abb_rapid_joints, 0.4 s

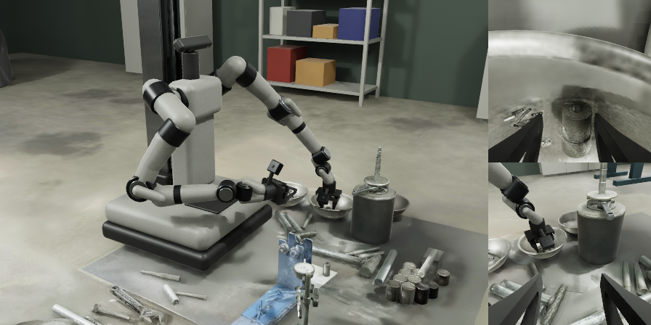R joints 27 31 -21 -137 2 14 -44, 389 73 275, 32 93 -15, 94 -33 -6, 49. L joints -36 40 -71 -29 -5 -14 -36, 393 464 30, 1 1 -100, -99 -13 -1, 44. Torso joints 15. Base. Camera 1064 -1358 947, -48 81 -34, 86 52 0
T_ROB_R: MoveAbsJ [27.5,31.1,-21.3,-136.6,1.7,14.4,-43.8], vmax, fine, tool0;
T_ROB_R: g_MoveTo 49.5;
T_ROB_L: MoveAbsJ [-36.3,39.9,-71.0,-28.9,-4.7,-14.4,-35.6], vmax, fine, tool0;
T_ROB_L: g_MoveTo 44.2;
Set_torso [15.0];
Set_base [0.0,0.0,0.0];

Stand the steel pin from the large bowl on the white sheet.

T_ROB_R: g_MoveTo 50.7;
T_ROB_L: MoveAbsJ [-34.6,37.8,-66.1,-25.2,-8.4,-16.2,-35.6], vmax, fine, tool0;
T_ROB_L: g_MoveTo 0.0;
